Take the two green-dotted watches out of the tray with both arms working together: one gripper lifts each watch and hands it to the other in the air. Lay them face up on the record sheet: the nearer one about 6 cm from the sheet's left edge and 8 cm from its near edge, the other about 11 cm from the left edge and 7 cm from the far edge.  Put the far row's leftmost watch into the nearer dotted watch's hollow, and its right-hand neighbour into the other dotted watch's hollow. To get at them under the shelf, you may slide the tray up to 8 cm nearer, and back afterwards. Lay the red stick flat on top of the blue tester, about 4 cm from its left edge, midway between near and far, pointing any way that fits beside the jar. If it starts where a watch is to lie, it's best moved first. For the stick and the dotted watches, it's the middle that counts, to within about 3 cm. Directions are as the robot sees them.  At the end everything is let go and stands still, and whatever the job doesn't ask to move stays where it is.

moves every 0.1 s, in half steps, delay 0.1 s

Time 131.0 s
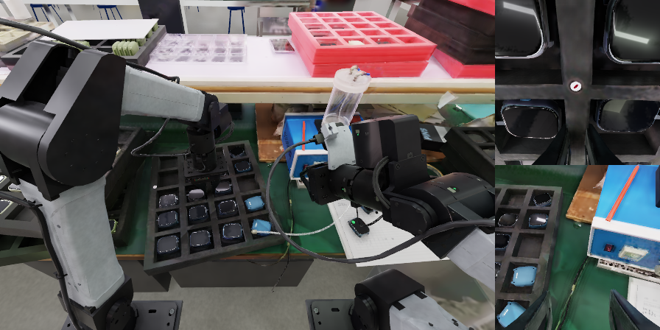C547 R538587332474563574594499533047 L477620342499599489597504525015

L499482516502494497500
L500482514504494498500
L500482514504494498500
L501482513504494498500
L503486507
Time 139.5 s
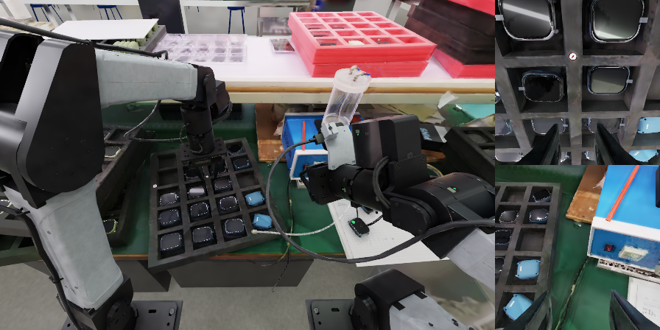C547 R538587332474563574594499533047 L477607345502600492596501528030

L495550497493500503500
L493554493492500502500
L493552493491500503500
L493546493491500503500
L493540493491500503500
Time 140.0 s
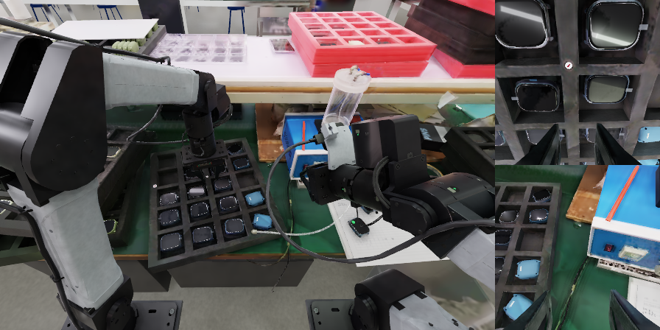C547 R538587332474563574594499533047 L478610346502600493596500528030

L492536490492500502500
L492534490491500503500
L491534489491500503500
L491532489491500503500
L492528490492500502500
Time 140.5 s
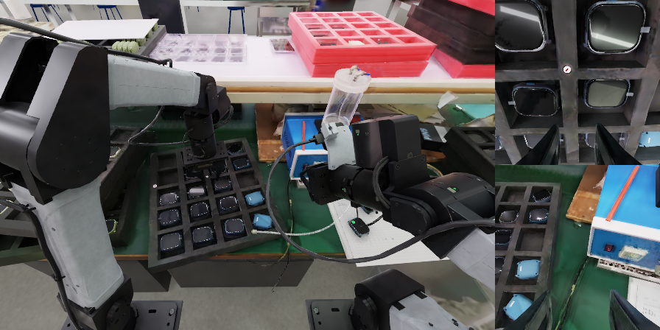C547 R538587332474563574594499533047 L478612346502600492596500528030

L494518494
L496506499
hold
hold
hold
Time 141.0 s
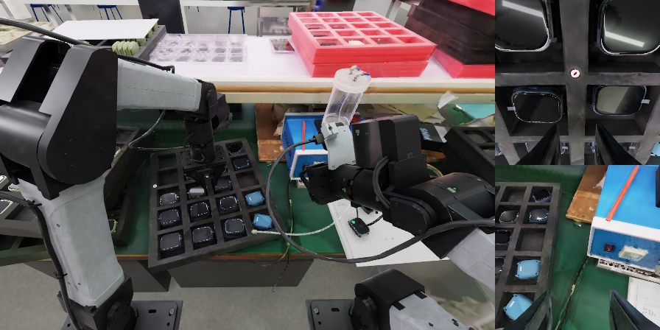C547 R538587332474563574594499533047 L477615345501599489596502529030

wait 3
L500506500
L499510502
L498510503
L499514504
L501518503
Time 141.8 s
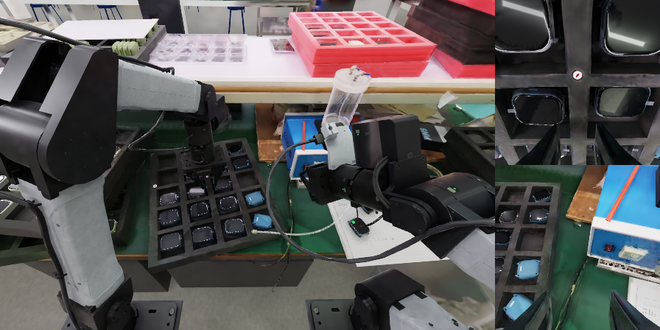C547 R538587332474563574594499533047 L476616345501599489596502528030

L502518501
L502516501
L502516504
L502512504
L501510503
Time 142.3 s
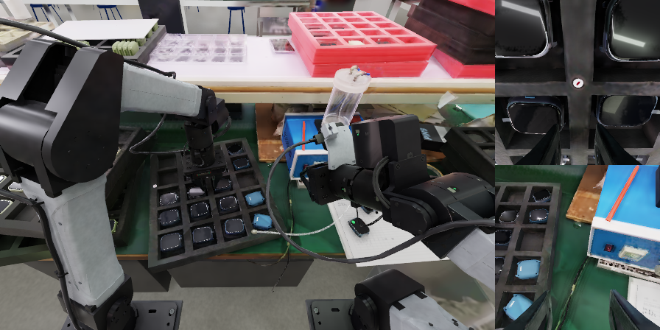C547 R538587332474563574594499533047 L476619345501599489596502528030

L501506503
hold
hold
hold
L500502500499500502494
L500502500499500502494
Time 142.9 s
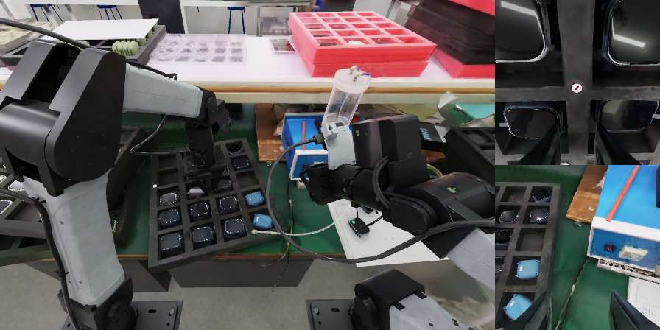C547 R538587332474563574594499533047 L476619345501599490596502528029

L500500500500500500488
L502498501500500500488
L502498501500500500489
L500498500500500500492
L500498500500500500495
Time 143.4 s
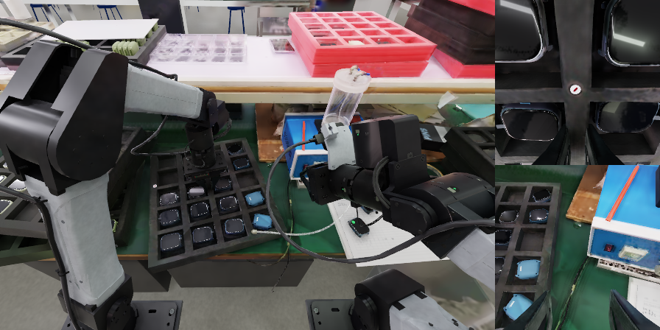C547 R538587332474563574594499533047 L476620345502599489596502528015

L500498500500500500495
L500486500503500502504
L500474500506500502500
L500474500508500503500
L498474499508500503500
L496474507508502503500
L492474512508502503500
L492474516508502503500
L492476519506504502500
L491478525503506502500
L489478527502506501500
